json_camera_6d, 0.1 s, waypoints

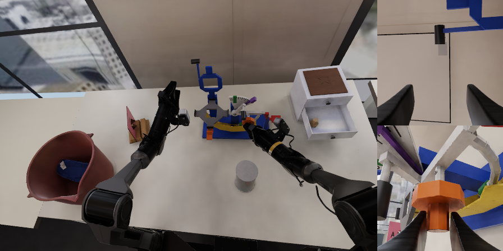R 231 8 819, -44 -50 75, 59 46 66, 19. L -49 -131 767, 31 -90 31, 18 38 91, 52. Camera 892, -18 -51 -84
{"right": {"position": [0.231, 0.008, 0.819], "rotation": [0.676, -0.731, -0.094, 0.595, 0.465, 0.656], "gripper": 0.019}, "left": {"position": [-0.049, -0.131, 0.767], "rotation": [0.932, 0.226, -0.284, 0.184, 0.379, 0.907], "gripper": 0.052}}

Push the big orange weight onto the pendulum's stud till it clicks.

{"right": {"position": [0.232, 0.004, 0.822], "rotation": [0.669, -0.737, -0.096, 0.596, 0.455, 0.661], "gripper": 0.000}, "left": {"position": [-0.049, -0.131, 0.766], "rotation": [0.933, 0.220, -0.285, 0.186, 0.384, 0.905], "gripper": 0.052}}
